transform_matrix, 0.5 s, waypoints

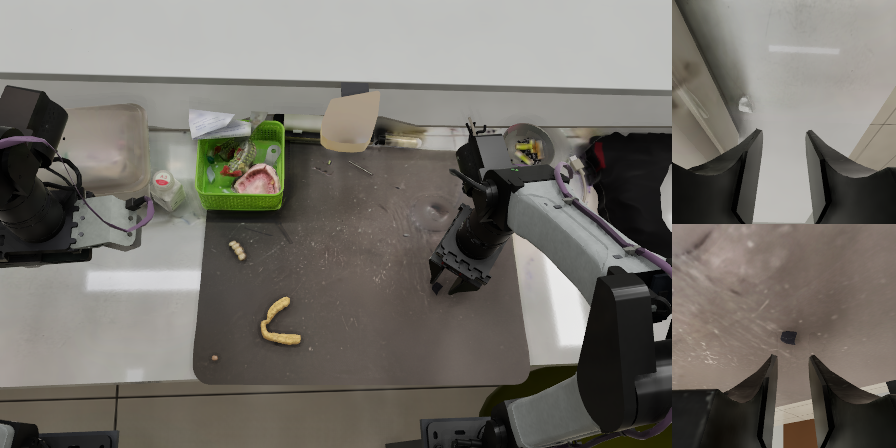R 235 -256 37, -2 0 -100, -58 -81 1, 26. L 259 300 121, -1 -1 -100, -100 -4 1, 35. Camera 0 0 853, 37 -11 -92, -4 -99 10
right matrix: 0.813 -0.582 -0.015 0.235 -0.582 -0.813 0.004 -0.256 -0.015 0.006 -1.000 0.037; gripper: 0.026
left matrix: 0.044 -0.999 -0.005 0.259 -0.999 -0.044 -0.008 0.300 0.008 0.005 -1.000 0.121; gripper: 0.035

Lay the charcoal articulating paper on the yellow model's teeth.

right matrix: 0.802 -0.597 -0.014 0.238 -0.597 -0.802 0.005 -0.254 -0.014 0.005 -1.000 0.019; gripper: 0.027
left matrix: 0.045 -0.999 -0.004 0.259 -0.999 -0.045 -0.008 0.300 0.008 0.005 -1.000 0.121; gripper: 0.034
